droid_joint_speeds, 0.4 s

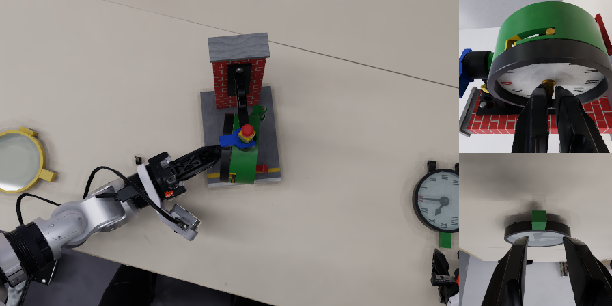R joints 41 -82 -19 -14 -101 -18 -7, 214 -333 51, 64 6 -76, -9 100 1, 30. L joints -28 50 -52 -5 52 -5 23, 295 14 98, 60 -80 3, 8 2 -100, 8. Camera 142 -30 848, 20 4 -98, 18 -98 0

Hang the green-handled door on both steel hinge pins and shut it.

[0.01, -0.01, 0.01, -0.01, 0.02, 0.02, 0.02, 0.63, 0.00, 0.00, 0.00, 0.00, 0.00, 0.00, 0.00, 1.00]
